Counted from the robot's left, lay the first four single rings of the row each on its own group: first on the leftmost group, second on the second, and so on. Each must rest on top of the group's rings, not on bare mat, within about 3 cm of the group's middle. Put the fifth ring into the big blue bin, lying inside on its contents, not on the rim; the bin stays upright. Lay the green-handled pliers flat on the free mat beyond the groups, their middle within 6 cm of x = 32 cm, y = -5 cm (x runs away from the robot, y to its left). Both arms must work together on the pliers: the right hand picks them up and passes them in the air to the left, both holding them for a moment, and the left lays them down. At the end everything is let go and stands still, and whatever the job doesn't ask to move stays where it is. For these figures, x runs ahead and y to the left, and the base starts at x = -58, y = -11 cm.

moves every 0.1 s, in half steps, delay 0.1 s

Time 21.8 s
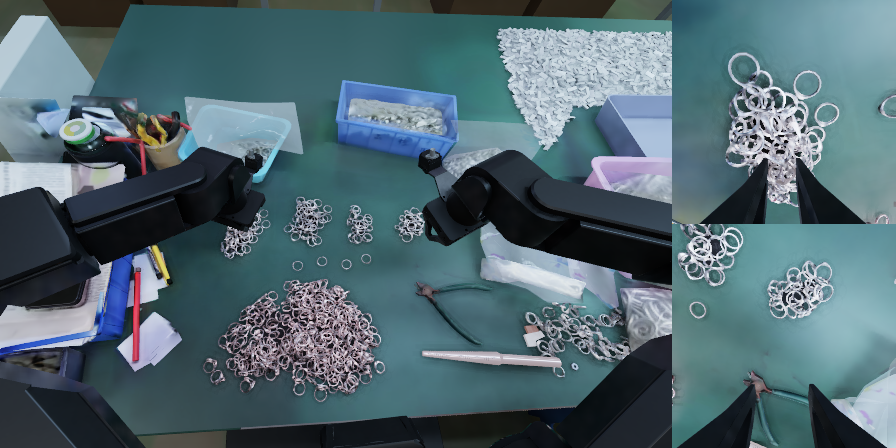C562 R549619311495599510587499550038e619558271 L459639320500600500595500468020e408566267

L515482491500498500517
L532466479
L559468470
L574480461504508498500
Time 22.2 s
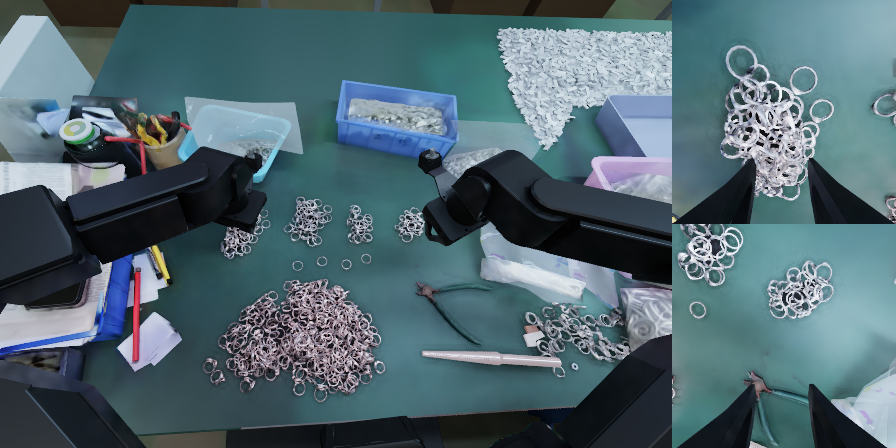C562 R549619311495599510587499550038e619558271 L461637319499600499596500472037e410564268

L577494453502512500500
L556494463500510500500
L556496465500508498500e514514519
L556496465e512522523
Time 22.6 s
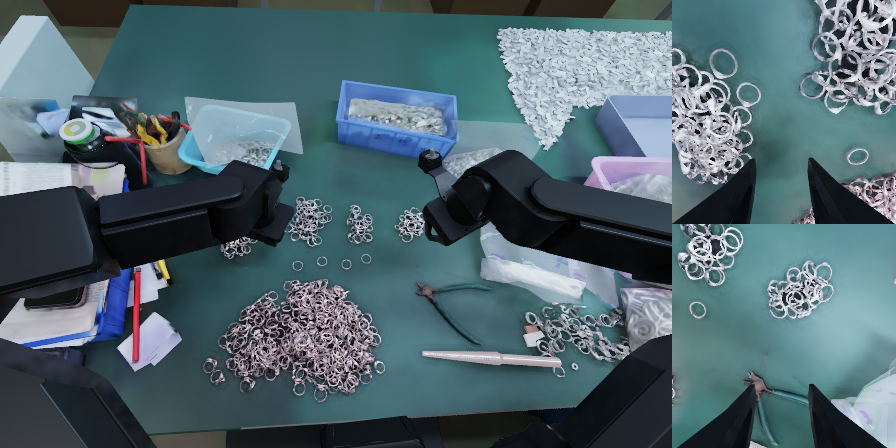C562 R549619311495599510587499550038e619558271 L472636312499600500595501470037e415562271

L560506462498510498500
L550508465498510500500
L535500475
L526508480e502528518
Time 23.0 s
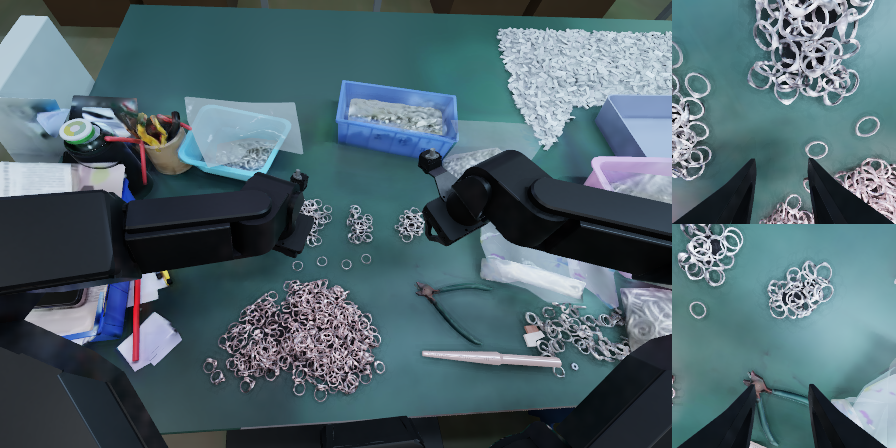C562 R549619311495599510587499550038e619558271 L481636308499600501595501468037e418564275

L522516484e500536520
L522522482496504496500
L518512484
L515508487
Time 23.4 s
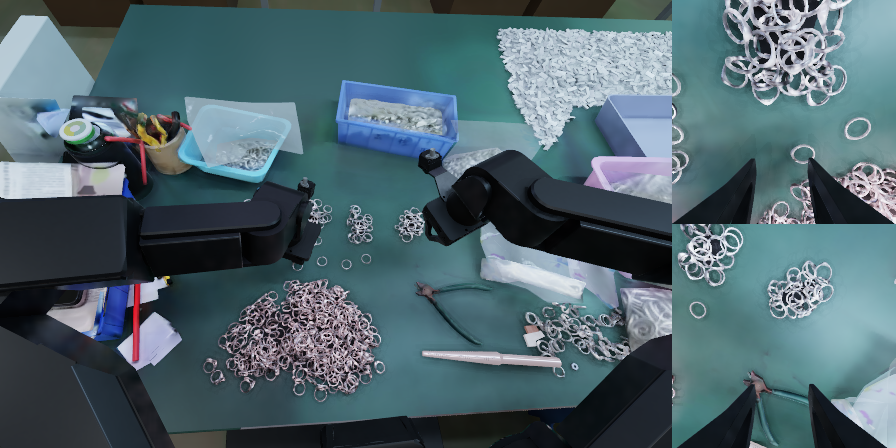C562 R549619311495599510587499550038e619558271 L484638306499600500595501468037e419569278

L517512486
L517512486
L515510487
L511504489
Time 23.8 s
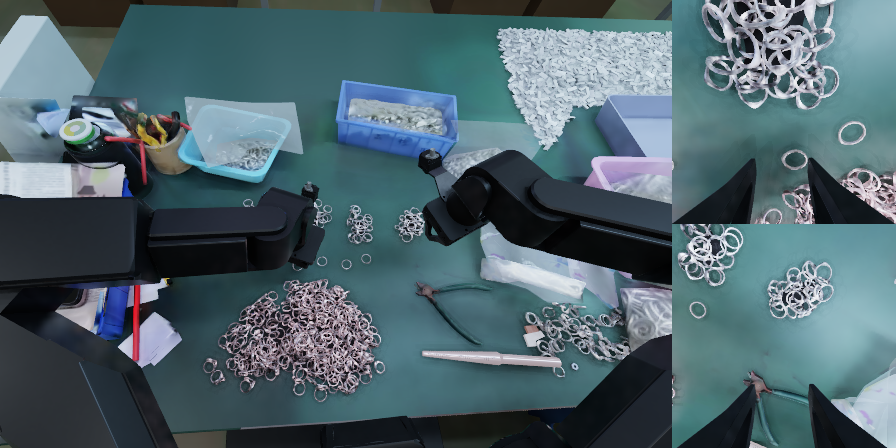C562 R549619311495599510587499550038e619558271 L485641305499600500595501468037e420570279

L507502491
L507500491
L507500493
L507500493
L507500493
L505500494
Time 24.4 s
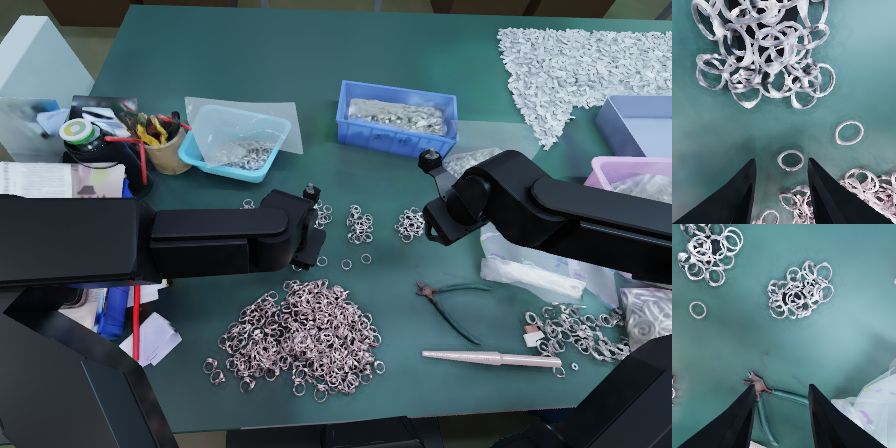C562 R549619311495599510587499550038e619558271 L486641304500600500595500468037e420570279

L504500496
hold
hold
hold
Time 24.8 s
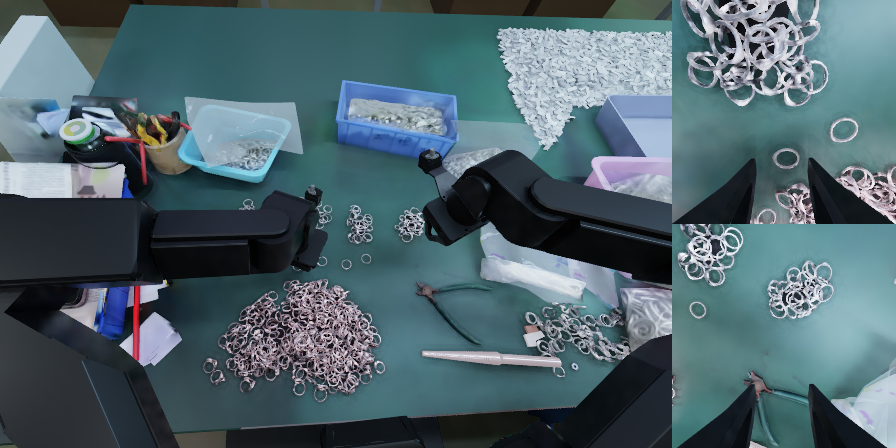C562 R549619311495599510587499550038e619558271 L487641304500600500594500467037e421571280

hold
L500504496
L501506490
L501508488
L503508494
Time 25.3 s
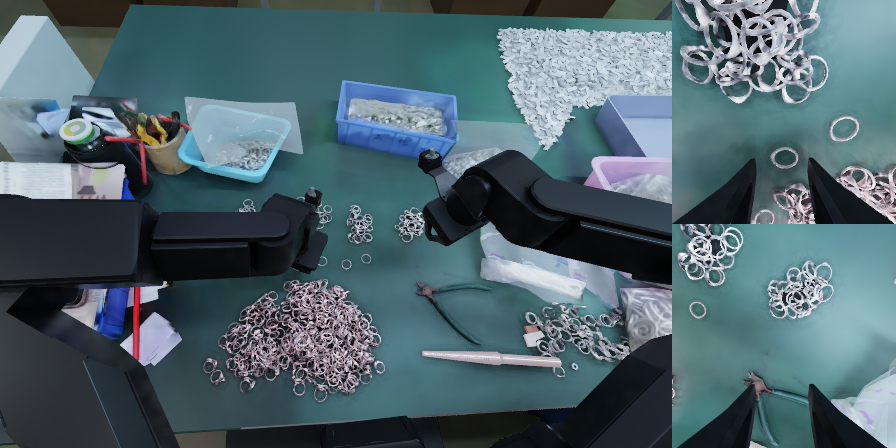C562 R549619311495599510587499550038e619558271 L487642302500600500594500467037e420571280

L500510498
L500510500
L500510500e499516506
L500508500e499516506
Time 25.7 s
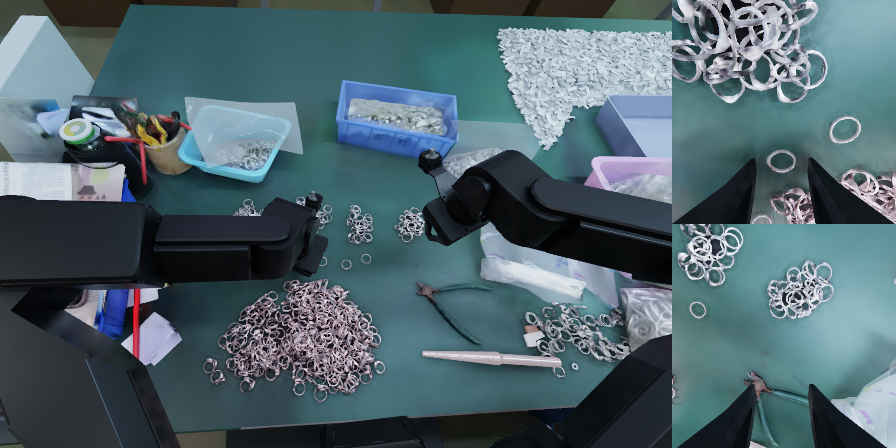C562 R549619311495599510587499550038e619558271 L487643302500600500594500467037e420573281

L502508500
L500506500
L500500500
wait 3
L500500502500500500463
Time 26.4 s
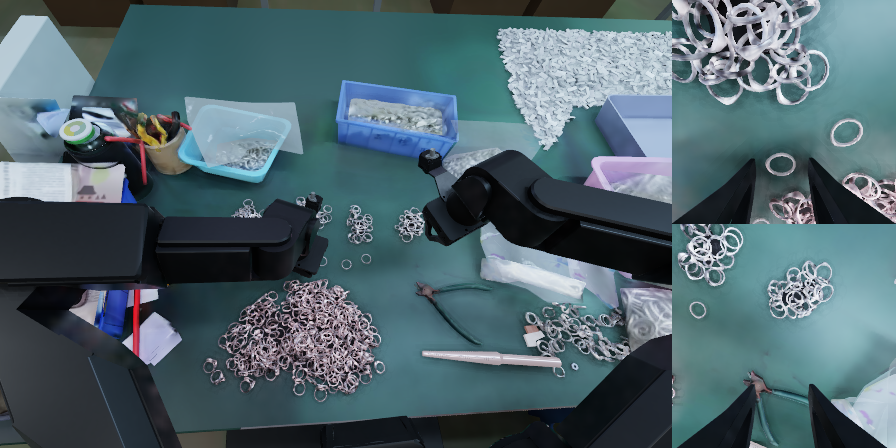C562 R549619311495599510587499550038e619558271 L487644302500600499595500467037e420574281

L500502502500500500463
L500502502500500500478
L500502502500500500482
L501472508500500500482
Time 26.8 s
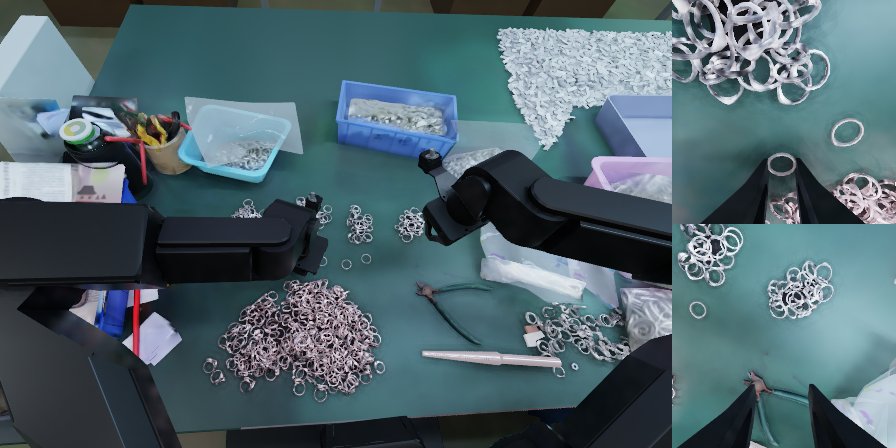C562 R549619311495599510587499550038e619558271 L487644302500600499595500468019e420574281

L503440514500498500482
L507442549506496499490
L515460578508494499490
L510484579502492500490
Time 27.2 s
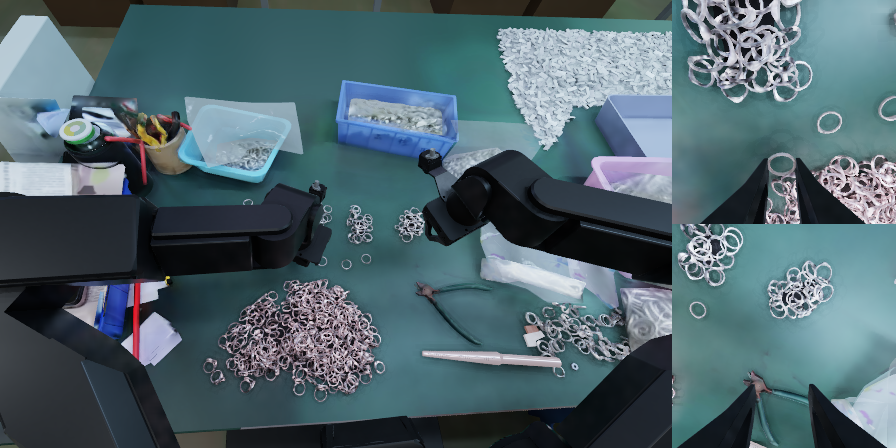C562 R549619311495599510587499550038e619558271 L489637306501600499594499465019e422570280

L507492573502492502490
L502494566502492500490
L501498556502492500490
L499502548502492500490e524488504
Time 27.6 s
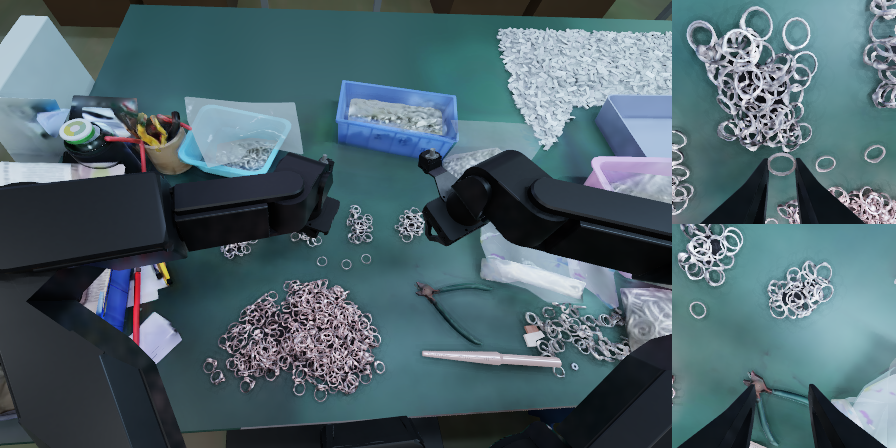C562 R549619311495599510587499550038e619558271 L492635319501600500594499467019e428569283

L498504538e524486502
L495498528500494504490
L496492524504494500490
L496498518
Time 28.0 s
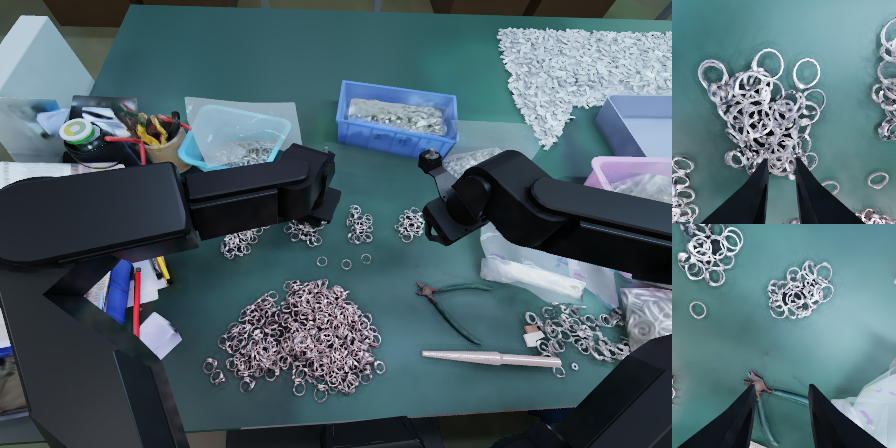C562 R549619311495599510587499550038e619558271 L492638323500600499595499468019e431569284

L495506514
L495510514
L495514512
L495514510
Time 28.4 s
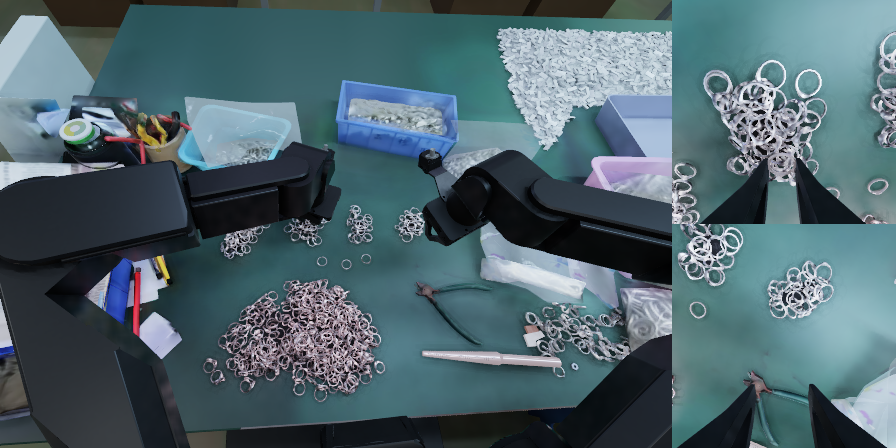C562 R549619311495599510587499550038e619558271 L492639324501600500595499468019e431569284

L495508510
L495502510
L495500508
L495500508
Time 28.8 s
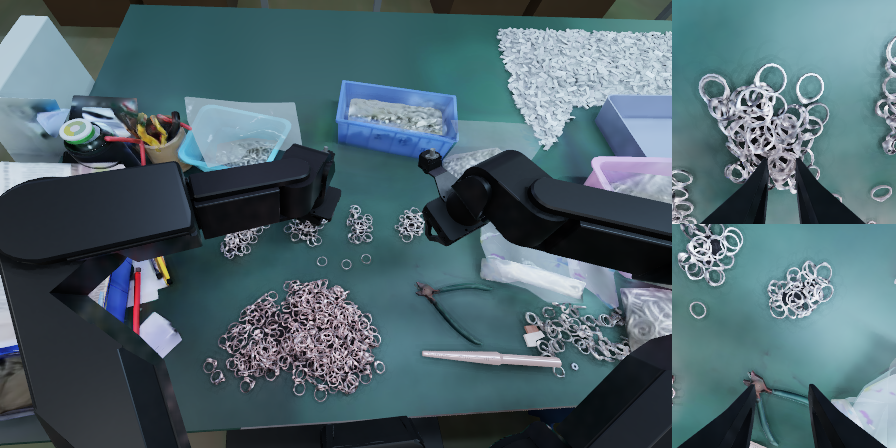C562 R549619311495599510587499550038e619558271 L492640325501600500595499468019e431570285

L495500508
L495500506
L498500504
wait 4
L500498500500500500520
L500498500500500500520
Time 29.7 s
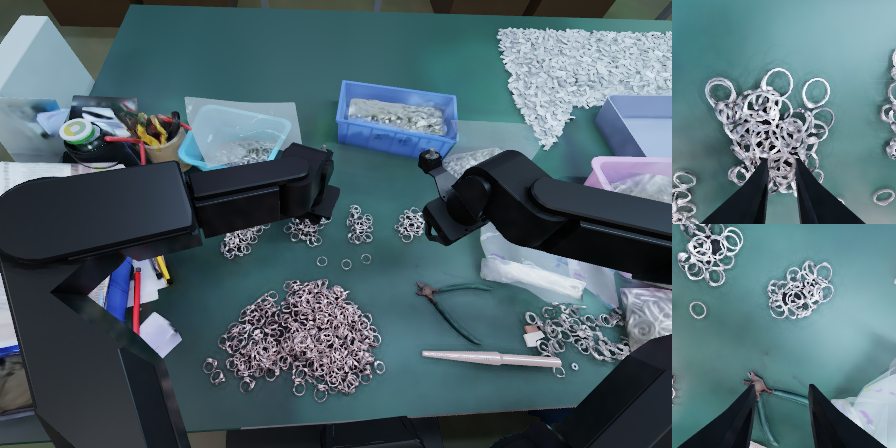C562 R549619311495599510587499550038e618558272 L492640325500600500595500469020e431569285

R472506497498500498500 L488478497502500500517
R442514494 L478460494504500498500
R423520491494494495500 L473448493506500499500
R425520491494494497500 L449454485515500495500
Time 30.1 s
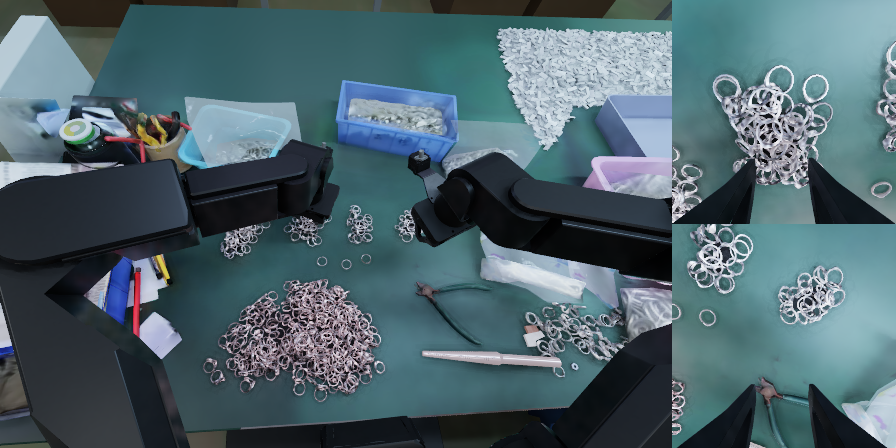C562 R543621310497600509587499549038e613557275 L491636325500600501595500469037e429568283

R430518497 L436468478521502492500
R428516497496498500500 L427474467519504492500
R450510497e460526542 L452480473513502495500
R448510499498498500500e460532544 L458478474515504493500
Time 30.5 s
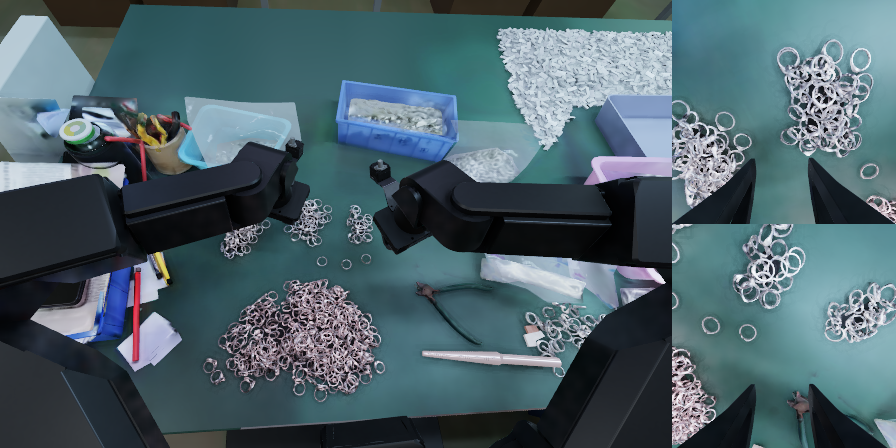C562 R530624308499600506586498550038e600557284 L478631323504599513595500470037e416566274

R438516498496500502500 L450476473521506492500
R426516493494496499500 L427472467521502490500
R446508497 L450478473515502493500
R450512497 L456478474515502493500
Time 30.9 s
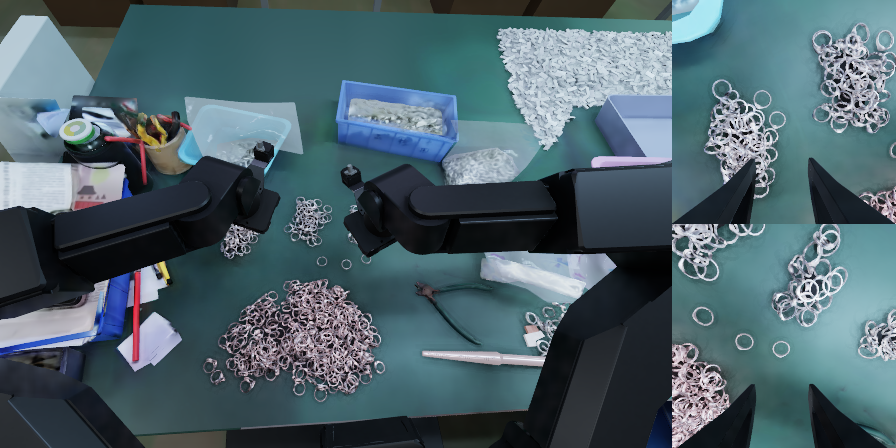C562 R520627307499600505586498552038e590561291 L467628319508597525595500469037e403568264

R440514496496502500500e442528535 L450474473521504494500
R425518490494496497500e426532539 L431472467523502492500
R444516497 L450480473515500493500
R460512500 L456484474513502493500
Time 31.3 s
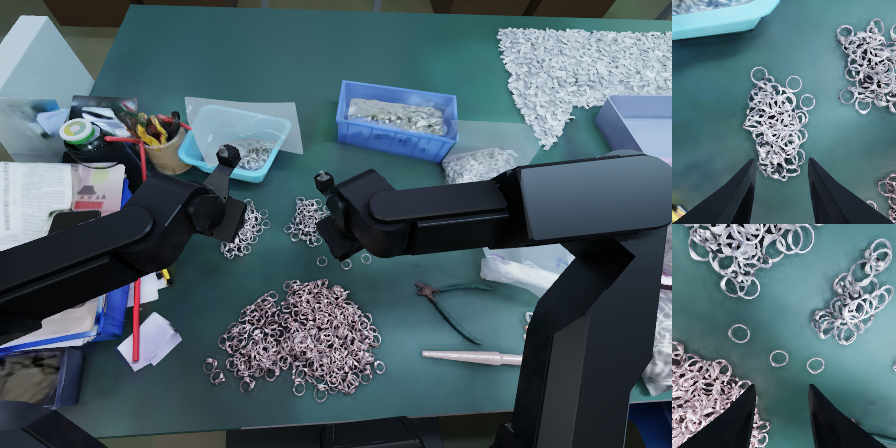C562 R509630306501600502585498552038e580565296 L457625316512592536595500468037e392570251

R465514505 L456480476517504494500
R464520500 L446480474517498492500
R468516499498500500500 L458482478515500493500
R474510501 L472484481512502497500
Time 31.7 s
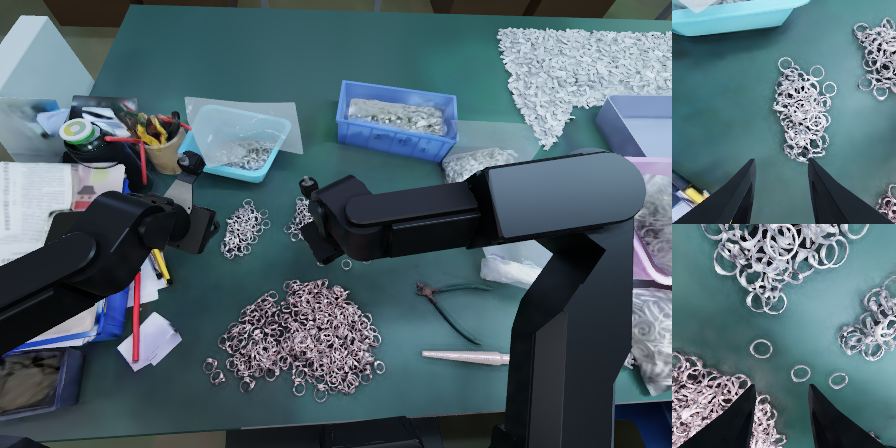C562 R504633305501600501585499552038e574567299 L447622313516588545594500467037e384575239

R482506502 L485486486508500497500
R488512503 L495490489
R488516503 L503492492
R486520501 L503492492
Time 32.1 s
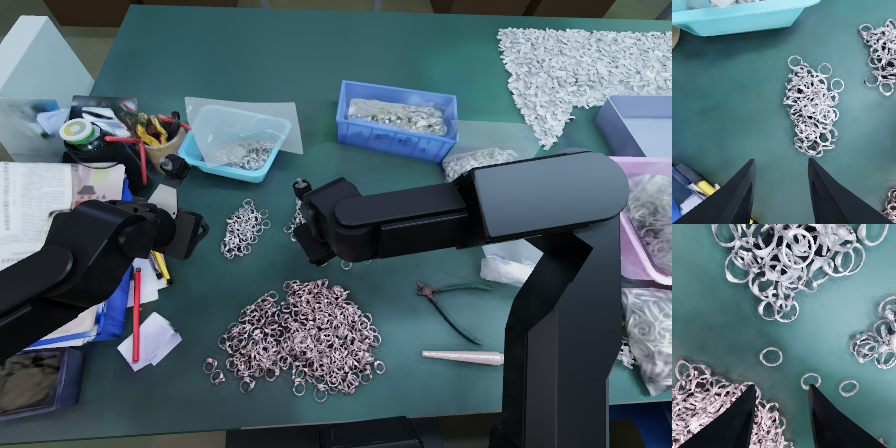C562 R501635305501600501585499552038e571568300 L444621312517586548595500467037e382577234

R488518501 L503492492
R488516501 L501492492
R490516503 L501494494
R488518501 L498496498
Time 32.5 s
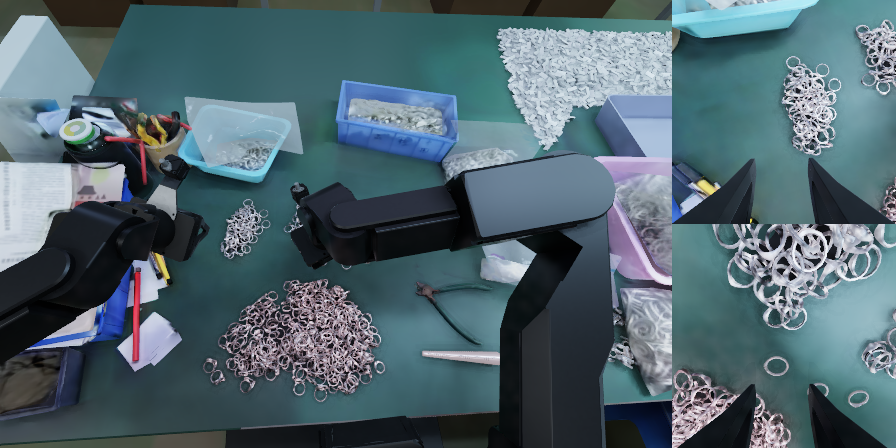C562 R500638305501600501585499552038e570570301 L445621311517586549594500467037e381577234

R492512501
R492506501
R494502503
R494502503
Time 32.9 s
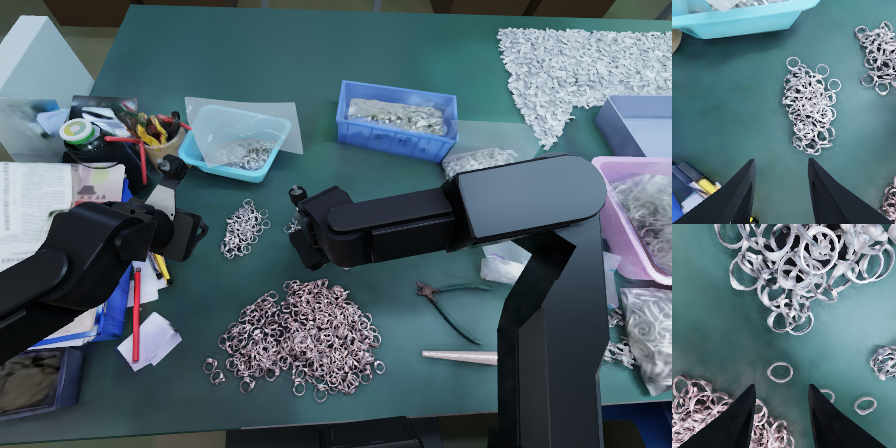C562 R500639305501600501585499552038e569572302 L444620311517585549594500467037e381577233

R494502503
R494502503
R496502502
hold
hold
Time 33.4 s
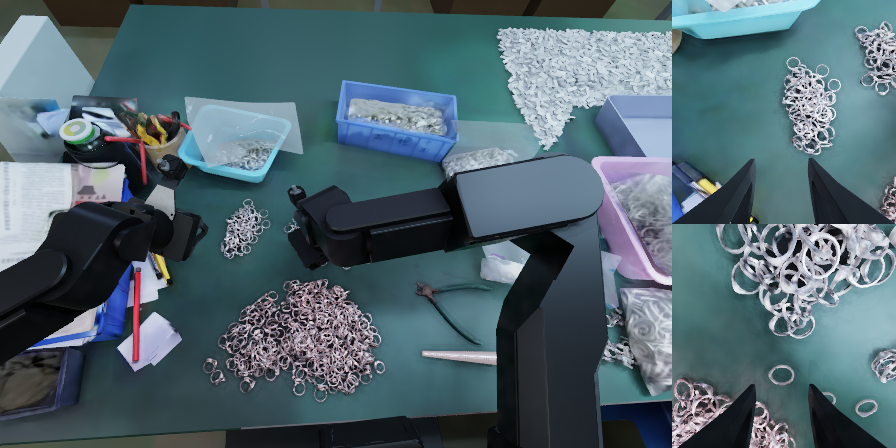C562 R499639305500600501585499552038e569572302 L444620311517585549594500467037e381577233

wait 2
R500506502
R500512502
R498516502
R500518502
R500518504
R502514502
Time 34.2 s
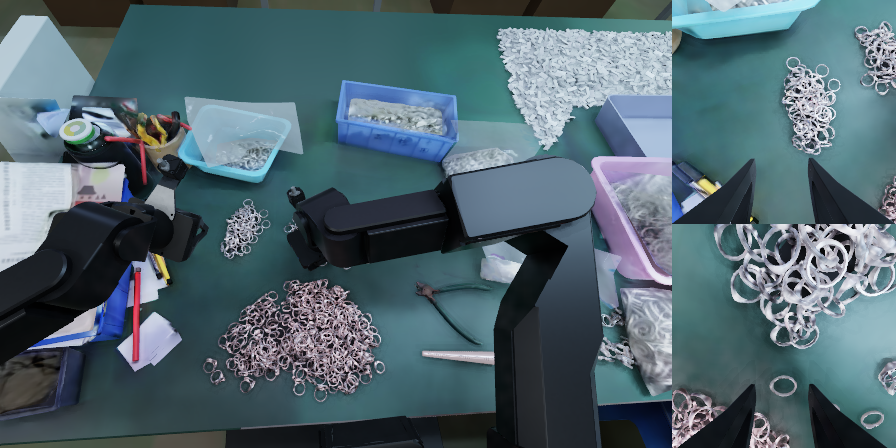C562 R498642306500600501585500552038e568574303 L444620311517585549594500467037e381577233

R502510502
R502508500
R502510500
R502510500
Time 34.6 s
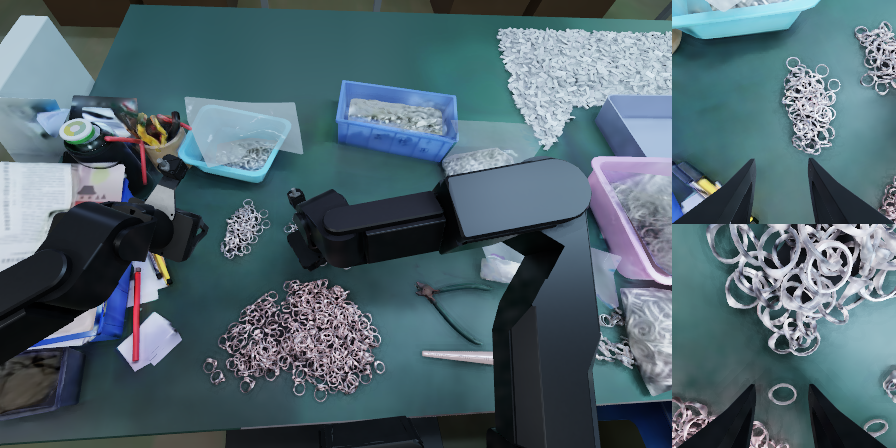C562 R498643306500600501586500552038e568575303 L444620311517585549594500467037e381577233

R502510498
R502508500
R500500500
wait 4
R504500498
R509500495
R509502493500500500462
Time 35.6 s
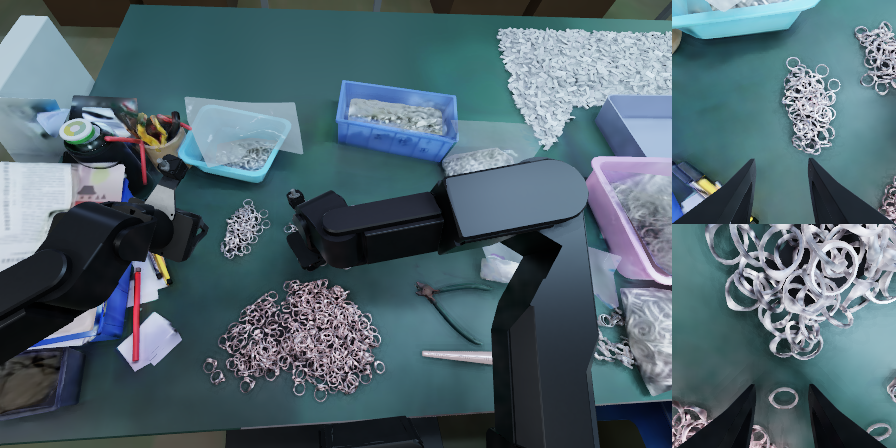C562 R498644306500600501586500552038e568576303 L444620311517585549594500467037e381577233

R507500495500500500462
R507502493500498500477
R505502492498498500481
R510470497498498500481
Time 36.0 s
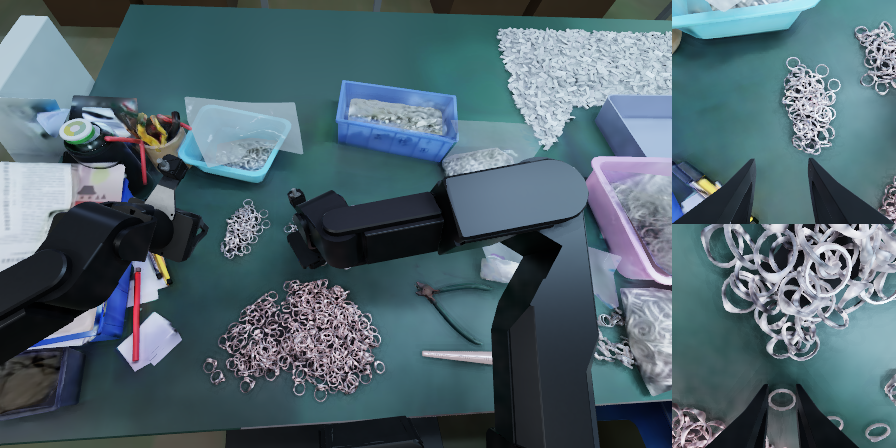C562 R498644307500600502586499551019e568575303 L444620311517585549594500467037e381577233

R518438504500498500481
R535442534
R551468553502504502490
R562494560498510502490
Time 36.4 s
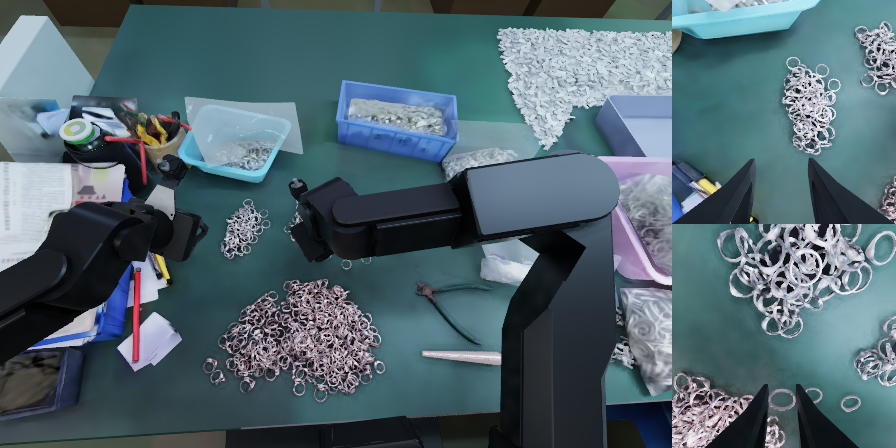C562 R501636308500600501584499555019e572570300 L444620311517585549594500467037e381577233

R541494548502510502490
R536496542502508500490
R536498542
R542496546500506500490
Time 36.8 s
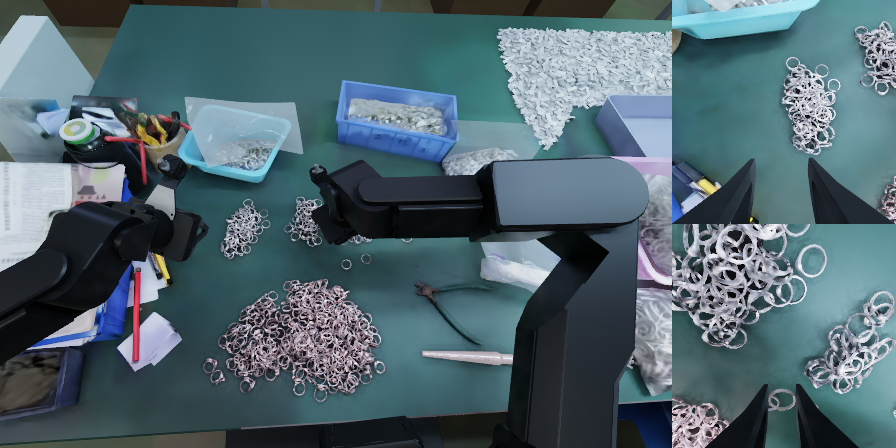C562 R509637316500600500585500553019e579570299 L445620311517585549594500467037e381577233

R540492544502508502490e530484485
R531492535502506502490e521482486
R526488523
R518498520502506500490
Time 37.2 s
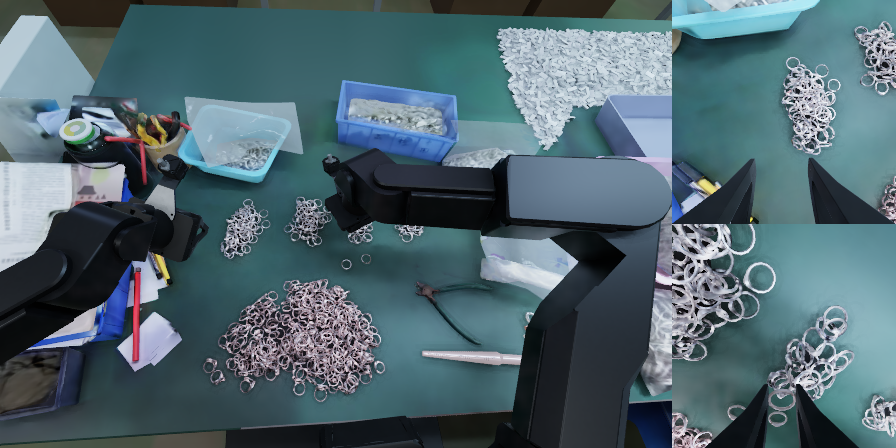C562 R514637322500600500585500552019e583568298 L445620311517585549594500467037e381577233

R515504516
R511508511
R513510513
R515514514
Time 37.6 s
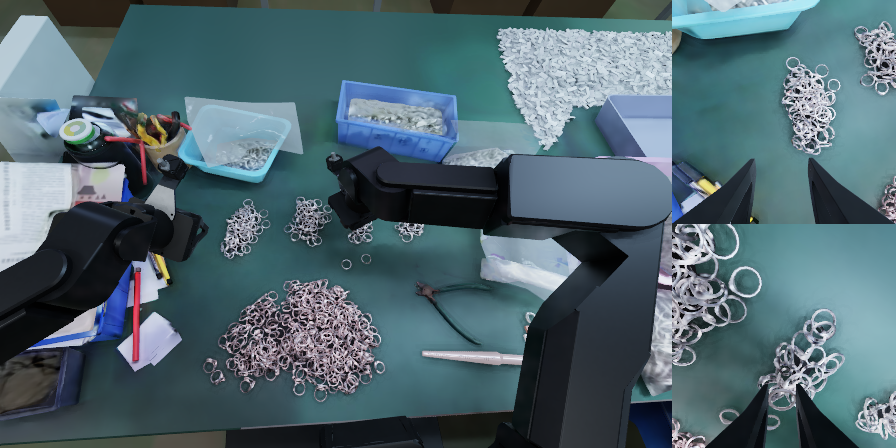C562 R515638323500600501586499552019e583569298 L445620311517585549594500467037e381577233

R515516512
R511508509
R509502509
R509500509
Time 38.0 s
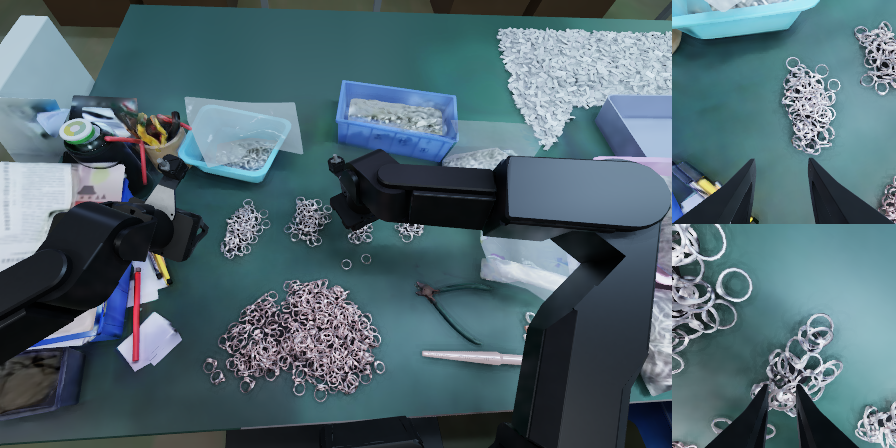C562 R516640324501600501586499551019e584570298 L445620311517585549594500467037e381577233

R509500509
R509502507
R509500507
R505502507
R502502504
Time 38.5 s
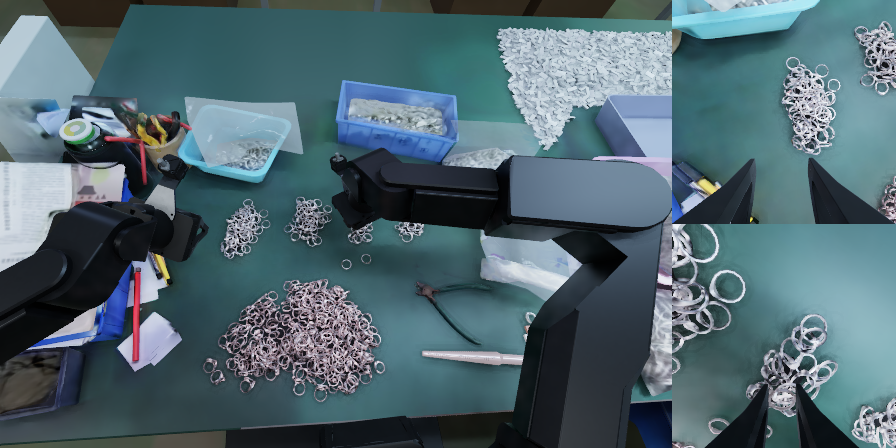C562 R517640324500600501586499550019e585570298 L445620311517585549594500467037e381577233

hold
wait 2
R500500500500500502519
R500500500500500502519
R499478494500500500517
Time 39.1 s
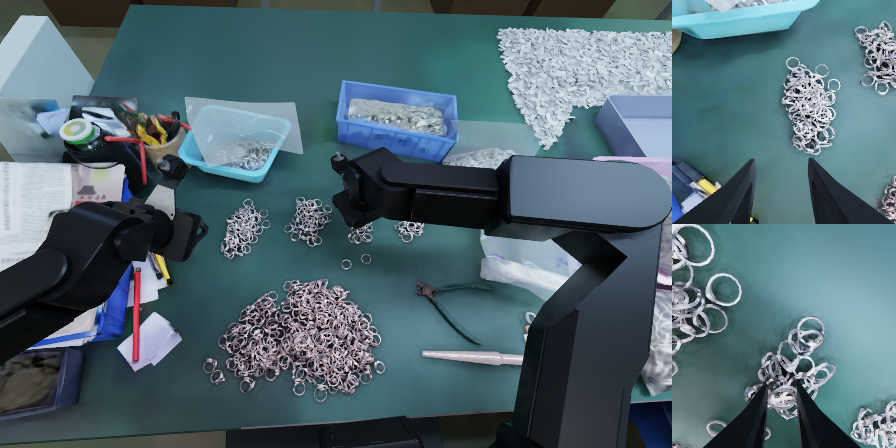C562 R517640325500600501587500550027e585570298 L445620311517585549594500467037e381577233

R495458485
R484460462
R472472437502494502500
R473490433500488502500
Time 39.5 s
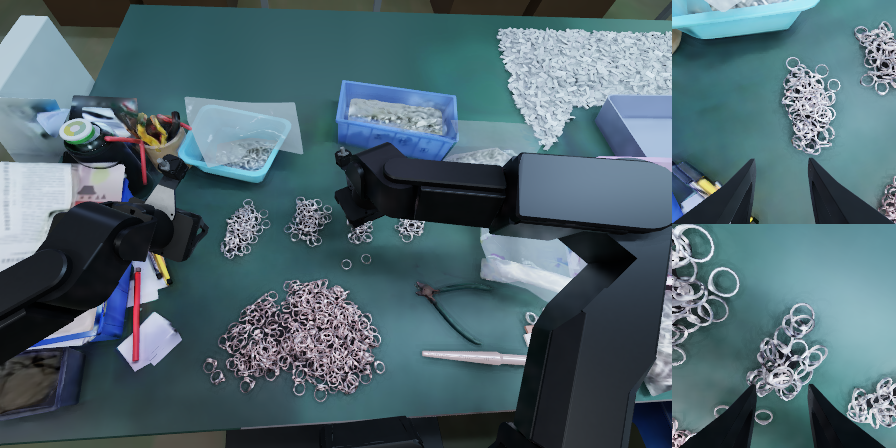C562 R517636321500600501589500546037e585568297 L445620311517585549594500467037e381577233

R472498437500488500500
R472500441500490500500
R474504441500488500500
R477504447500488500500
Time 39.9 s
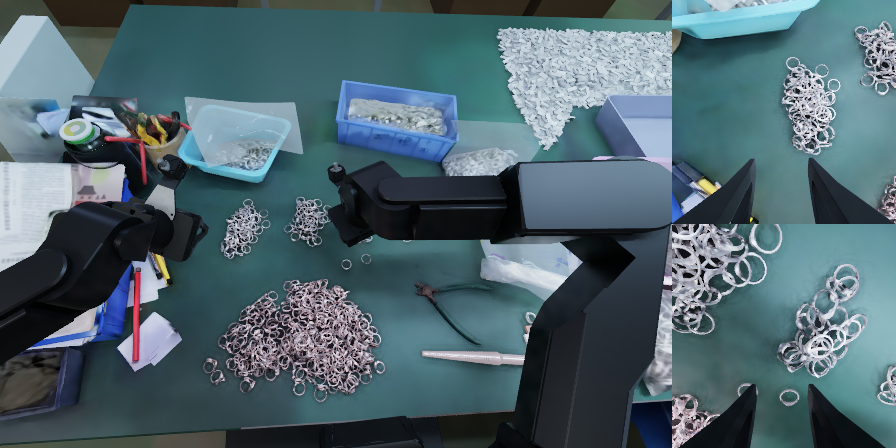C562 R514636313499600502587500548037e584568297 L445620311517585549594500467037e381577233

R484504460498490500500
R485510466496492498500e489520513
R487514473498494498500e491524513
R485520472498492502500
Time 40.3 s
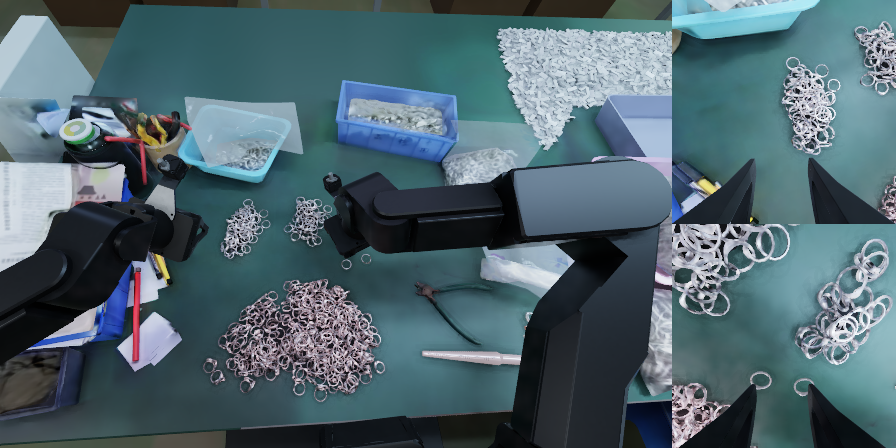C562 R513638309500600501587499549037e583569298 L445620311517585549594500467037e381577233

R487514473498492500500
R488510477500492500500
R488512477500492500500
R488512475498494500500
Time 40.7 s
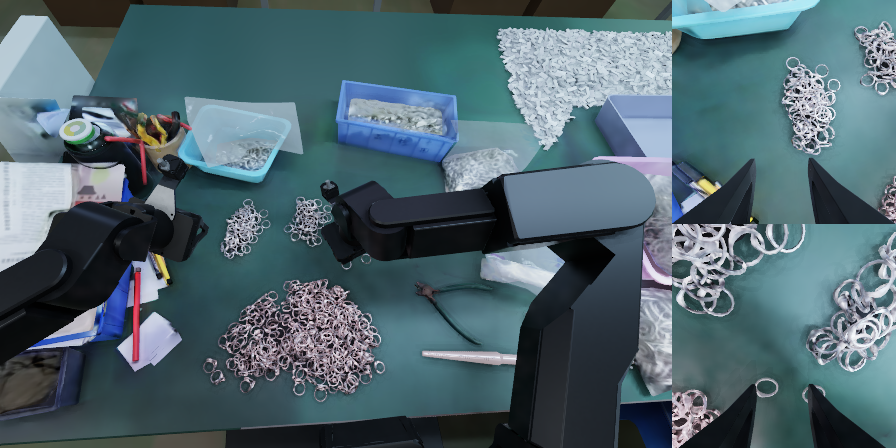C562 R512640308500600501587500550037e583572300 L445620311517585549594500467037e381577233

R490506479498494500500
R490502481500492500500
R490500483500492500500
R490500483500494500500
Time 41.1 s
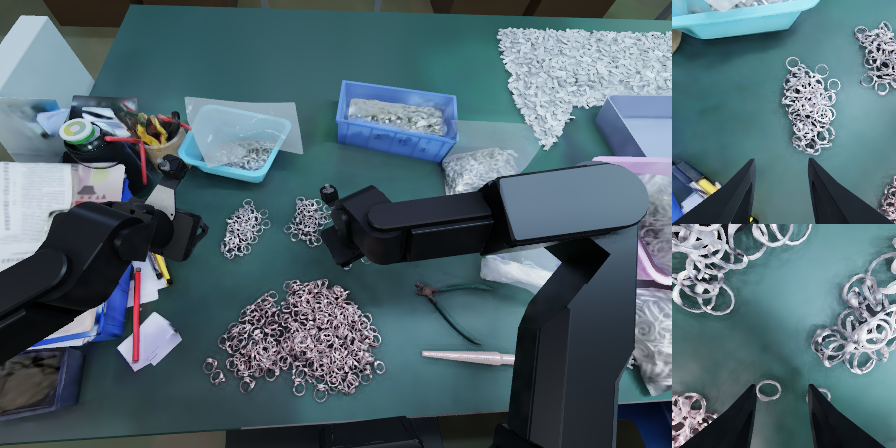C562 R512641307500600501587499550037e582573300 L445620311517585549594500467037e381577233

R491498485
R490498483498492500500
R493500487
R497500494
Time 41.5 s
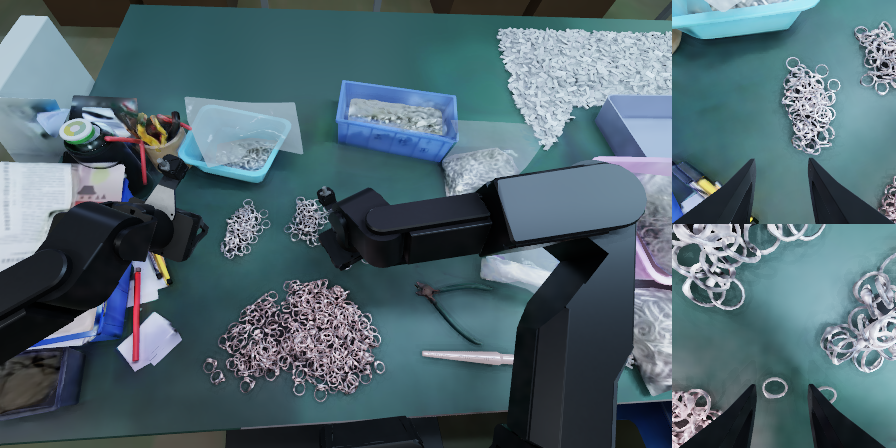C562 R511641306500600501586499552037e581573300 L445620311517585549594500467037e381577233

R498498496
hold
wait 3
R501504494
R501508490
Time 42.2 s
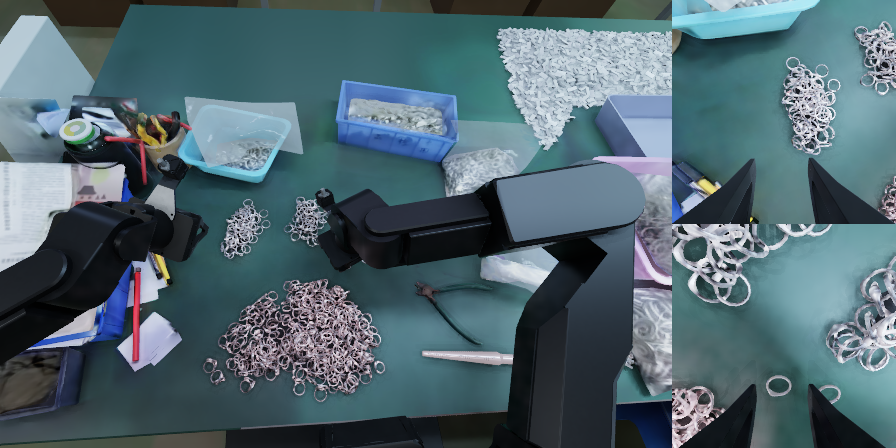C562 R511641305500600501585500552037e581573300 L445620311517585549594500467037e381577233

R501508490
R501512492
R500516496
R500516498
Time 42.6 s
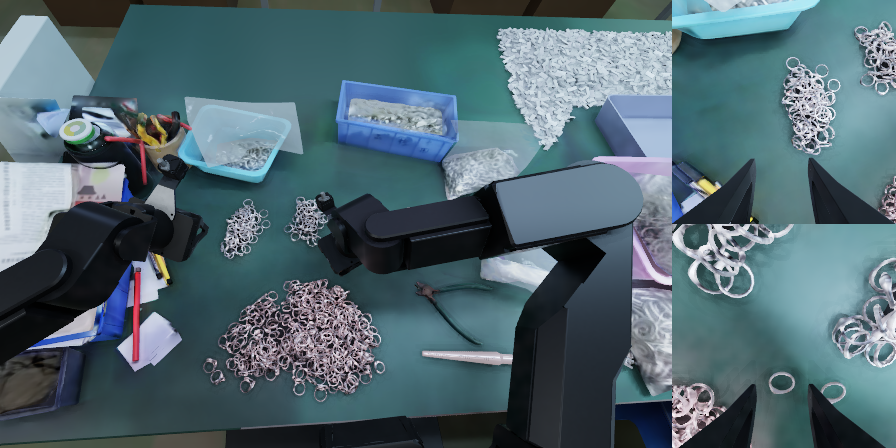C562 R511642304500600501585500553037e581574301 L445620311517585549594500467037e381577233

R500514500
R502512500
R502512500
R502512500
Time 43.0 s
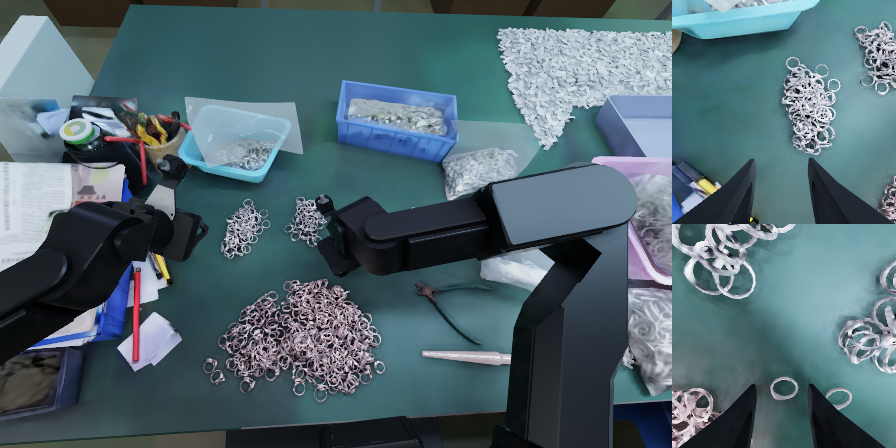C562 R511643303500600501585500553037e581575301 L445620311517585549594500467037e381577233

R502514500
R502514502
R502514500
R500500500
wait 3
R502502502502500500462
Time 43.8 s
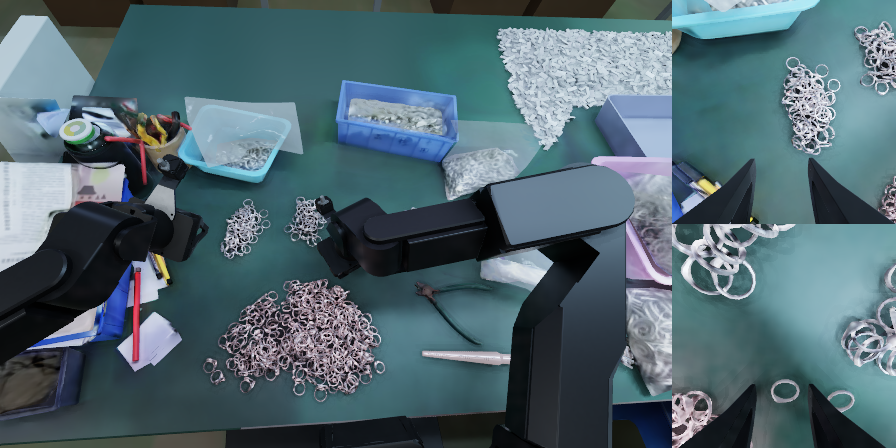C562 R511644303499600501585500553037e581575301 L445620311517585549594500467037e381577233

R500502502502500500462
R502504500500500500477
R502504500500500500481
R504474504500500500481
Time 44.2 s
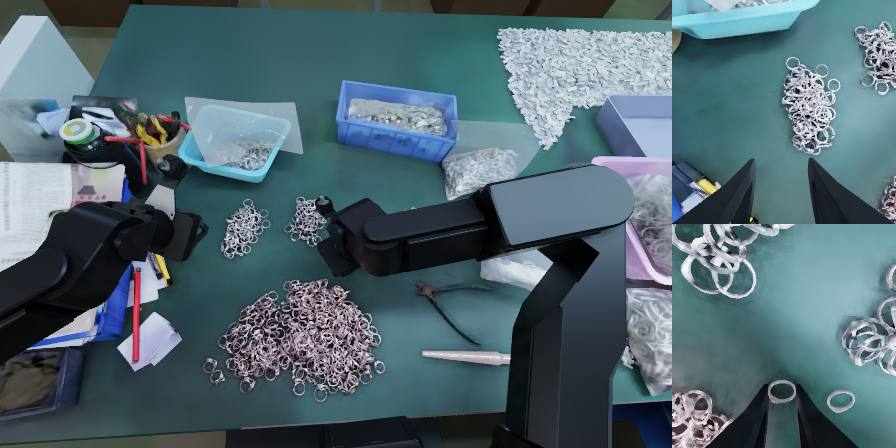C562 R511644303500600500585500553019e581575301 L445620311517585549594500467037e381577233

R507446507500500500481
R531446531506504503490
R554462548506506503490
R558482548502512502490
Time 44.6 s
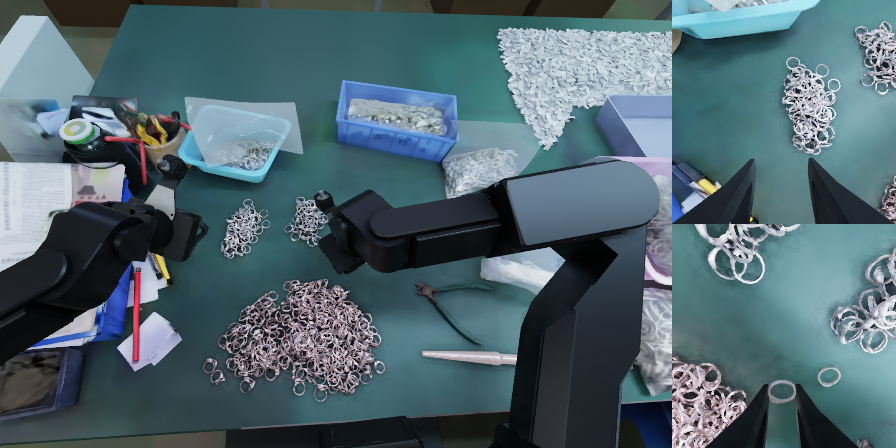C562 R515637304500600500582500557019e585570298 L444620311517585549594500467037e381577233

R557490552502512500490
R559492552502508500490
R570494559504512502490
R572492562504512502490
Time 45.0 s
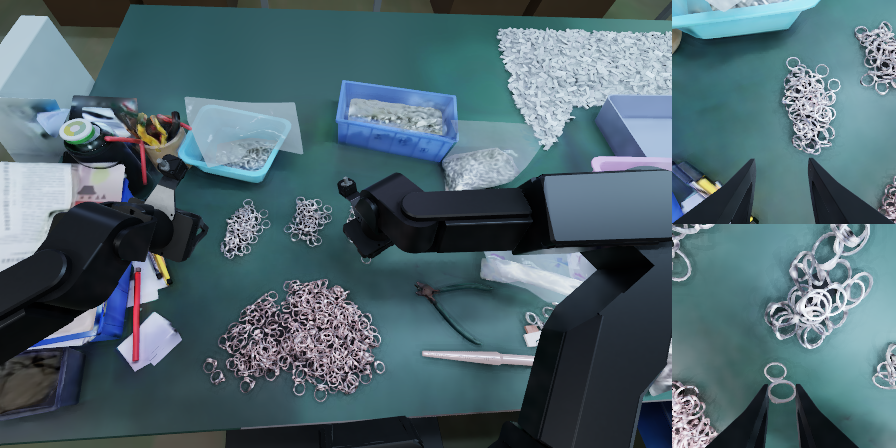C562 R523637310500600499583500555019e593569295 L444620311517585549594500467037e381577233

R573494558502510500490e548480467
R569492557504512500490e542476466
R550488541504512500490
R541496536502510502490
